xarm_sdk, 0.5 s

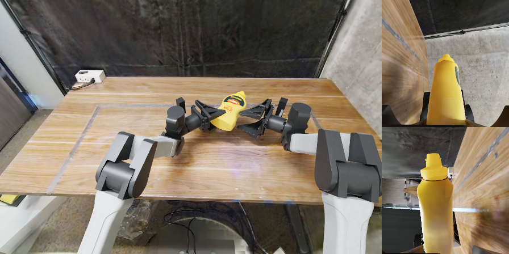R 551 -158 113, 52 85 -5, 3 -8 -100, 74. L 559 -91 122, 54 -84 7, -11 1 99, 48. Camera 30 11 622, 69 3 -72, 2 -100 -1
right.set_servo_cartesian([551.2, -158.4, 112.6, -92.8, -4.0, -31.2])
right.set_gripper_position(848)
left.set_servo_cartesian([558.6, -91.4, 122.3, 85.9, -4.7, 33.4])
left.set_gripper_position(549)

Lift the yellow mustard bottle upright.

right.set_servo_cartesian([582.9, -132.6, 128.8, -91.5, -5.1, -33.2])
right.set_gripper_position(846)
left.set_servo_cartesian([558.6, -91.5, 122.5, 85.9, -4.7, 33.4])
left.set_gripper_position(226)
